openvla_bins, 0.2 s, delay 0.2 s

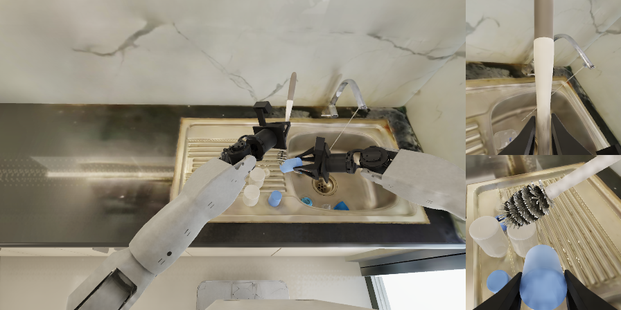R 208 27 735, -81 3 58, 30 -83 47, 37. L 162 -91 704, 68 -47 56, 68 12 -72, 14. Base. Head 0 60. Camera 812, 0 -49 -87

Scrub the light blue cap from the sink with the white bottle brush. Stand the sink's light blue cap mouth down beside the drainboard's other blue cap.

130 128 130 128 129 128 0 102 126 131 129 125 127 0 128 128 128 128 128
